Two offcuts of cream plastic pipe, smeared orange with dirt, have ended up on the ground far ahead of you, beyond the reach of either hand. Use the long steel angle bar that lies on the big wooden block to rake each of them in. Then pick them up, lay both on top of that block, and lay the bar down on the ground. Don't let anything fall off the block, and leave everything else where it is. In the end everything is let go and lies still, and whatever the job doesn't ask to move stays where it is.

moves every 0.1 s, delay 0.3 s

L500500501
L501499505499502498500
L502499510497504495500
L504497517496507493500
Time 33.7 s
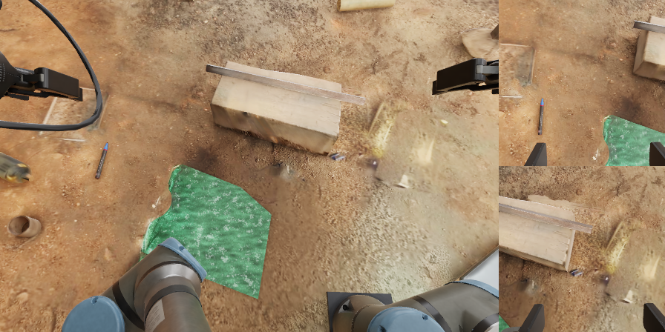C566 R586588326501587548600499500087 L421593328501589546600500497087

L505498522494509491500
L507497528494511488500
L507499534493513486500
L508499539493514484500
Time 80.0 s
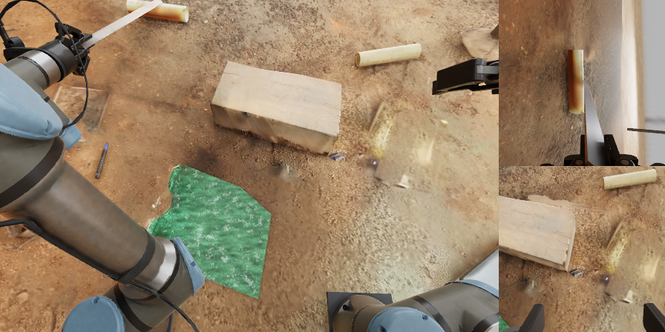C566 R586588326501587548600499500087 L391632410511537592511407536016

L498495492
L499492493501499500490
L500486496
L500484498502500500490
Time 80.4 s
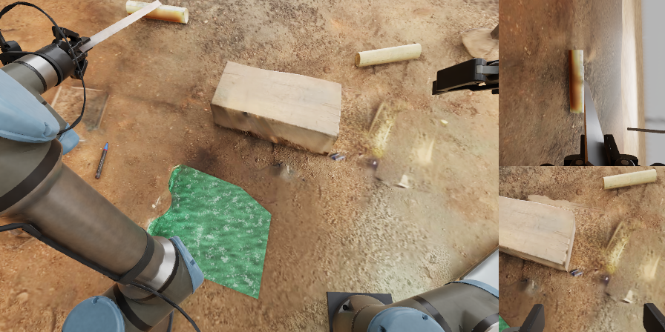C566 R586588326501587548600499500087 L390632406511537592511407536016

L500482500
L500481500502500500490
L500486501
L499492501
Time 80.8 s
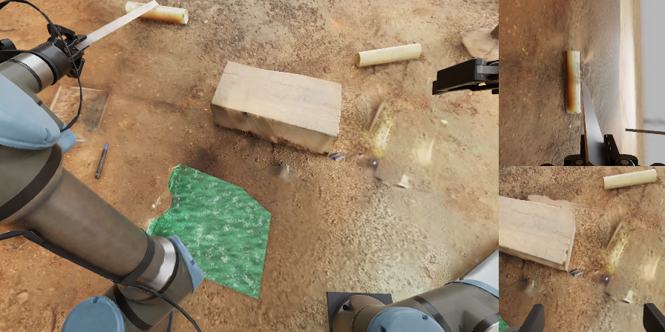C566 R586588326501587548600499500087 L390628405510536593511407535016

L500497501
hold
hold
hold
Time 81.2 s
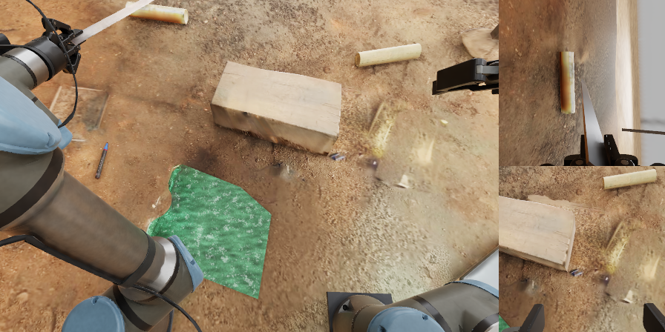C566 R586588326501587548600499500087 L390624405510535593510406534016

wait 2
L500505518
L504523559
L514544595499500499490
L519547589
L514529547
L504510512
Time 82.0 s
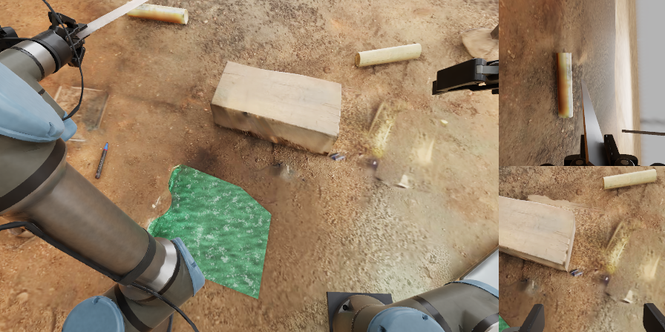C566 R586588326501587548600499500087 L390626412510534593511406533016

hold
hold
hold
hold
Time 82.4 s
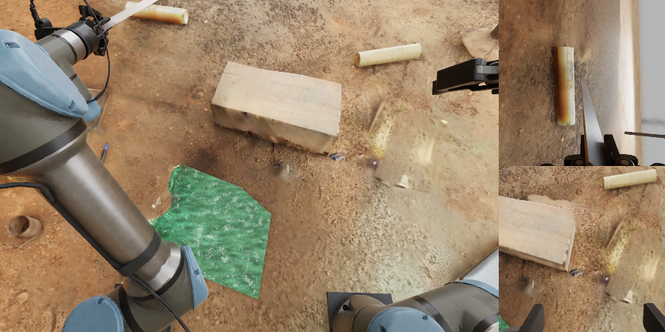C566 R586588326501587548600499500087 L395638435510535593510406534016

L499505499
L499511498
L499516497
L499518497
L499514496
L499512494
L499506490
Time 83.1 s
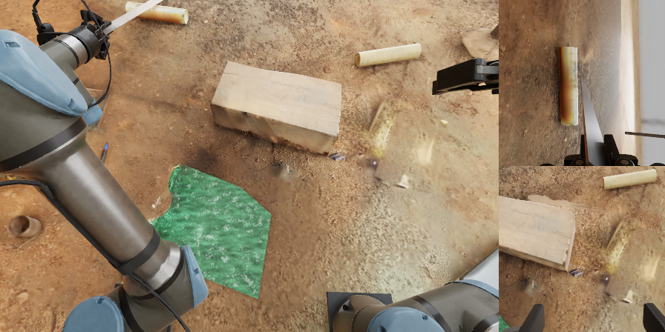C566 R586588326501587548600499500087 L395641434510535593510406534016

L498504487
L498501485
L498500485
L498499485
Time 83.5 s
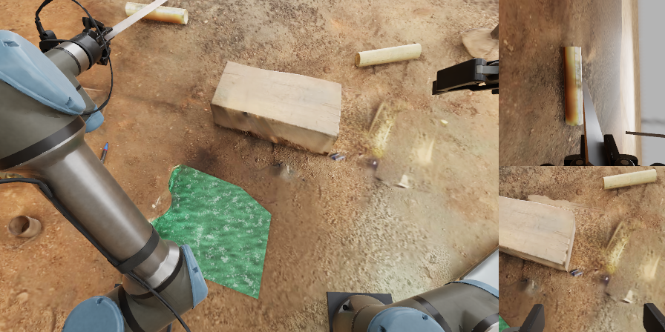C566 R586588326501587548600499500087 L394644431510535593510406534016

L497499485
L497499485
L498499485
L498499485
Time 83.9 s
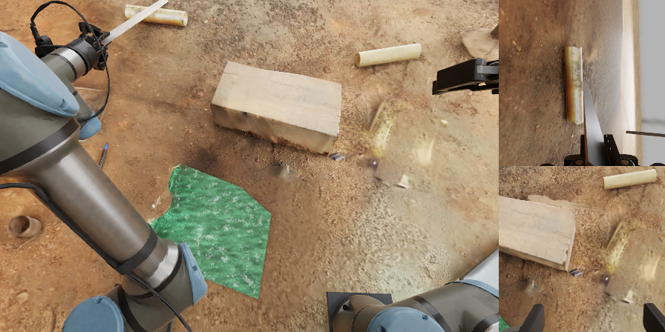C566 R586588326501587548600499500087 L393643426510535593510406534016

L498498485
L498498485
L498499485
L498499485
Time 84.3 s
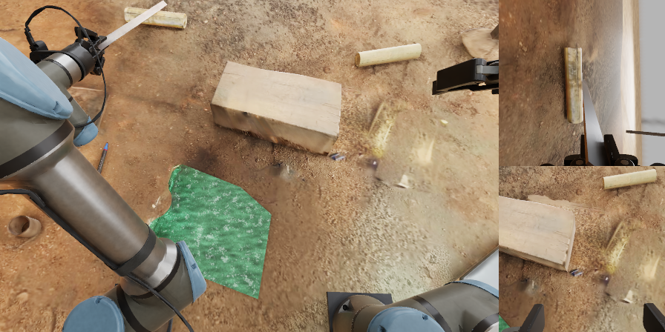C566 R586588326501587548600499500087 L393642420510535593510406534016

L498499485
L498499485
L498499485
L498499485
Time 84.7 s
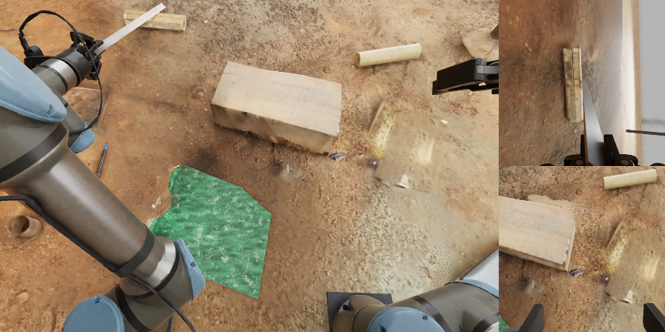C566 R586588326501587548600499500087 L392641415510535593510406534016

L498499485
L497499485
L497499485
L497499485
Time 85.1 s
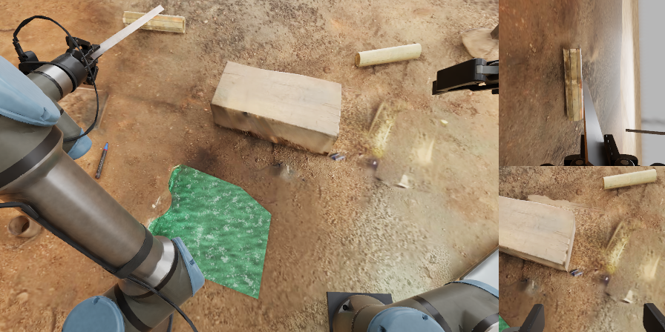C566 R586588326501587548600499500087 L391641409510535593510406534016

L498499485
L498500485
L498500485
L498500485
